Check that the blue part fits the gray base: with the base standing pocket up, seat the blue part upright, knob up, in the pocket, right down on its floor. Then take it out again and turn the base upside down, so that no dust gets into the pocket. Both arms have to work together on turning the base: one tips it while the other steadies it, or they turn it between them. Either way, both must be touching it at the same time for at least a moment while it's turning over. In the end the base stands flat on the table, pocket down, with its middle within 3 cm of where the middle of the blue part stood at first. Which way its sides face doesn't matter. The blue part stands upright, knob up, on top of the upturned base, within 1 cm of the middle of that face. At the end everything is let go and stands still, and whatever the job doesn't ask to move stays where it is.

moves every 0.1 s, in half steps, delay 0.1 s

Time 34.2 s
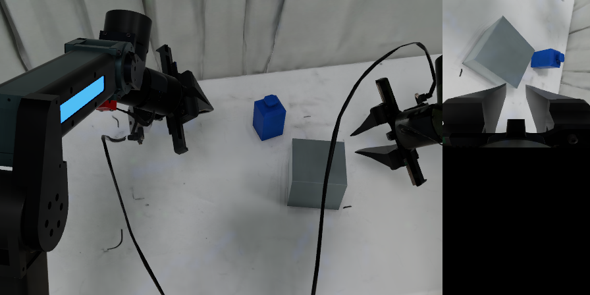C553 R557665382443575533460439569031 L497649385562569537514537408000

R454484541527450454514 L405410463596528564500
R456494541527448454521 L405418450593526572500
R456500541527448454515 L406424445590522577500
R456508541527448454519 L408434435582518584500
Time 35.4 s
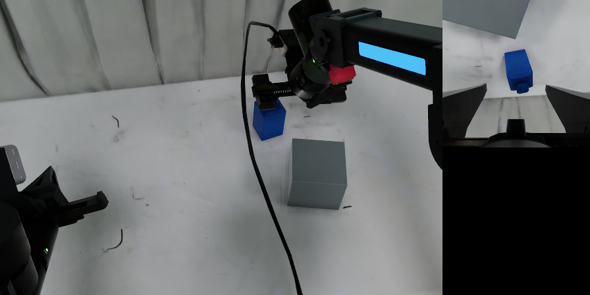C553 R531669405479591536404489473083 L449631341495525597403523489000

R482512519511480484500 L470484466522492545500
R490506512506488491500 L485480483516496525500
R494502509503496496500 L495480495512498512500
R497500506 L500478500509500504500
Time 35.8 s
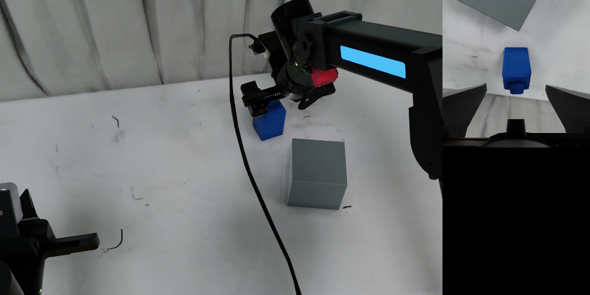C553 R528671407483591538408499462083 L444631335486514598401501485000

L500480500510500502500
L500482500508500501500
L500480500508500501500
L500486500506500501500
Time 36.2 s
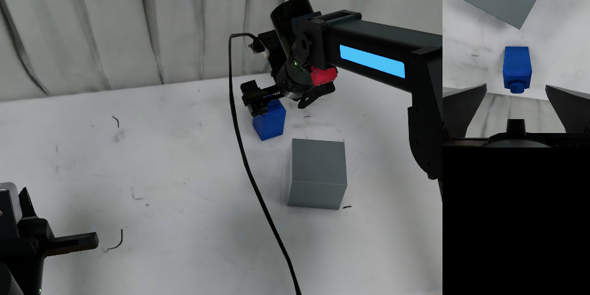C553 R528671408484591538408499462083 L444630335485512598401500485000

L500490500
L500494500
hold
hold
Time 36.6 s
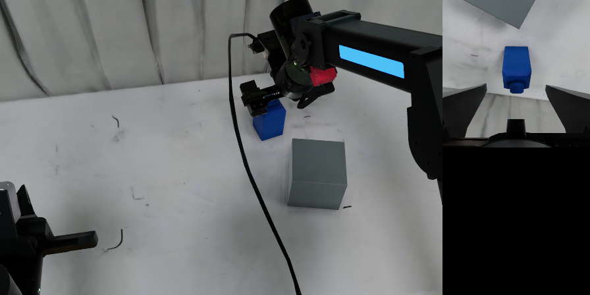C553 R528671408484591538407499462083 L444629335485510598401500485000

hold
R497516508
R496534513
R493552517
R492558521502502500500
R492550521
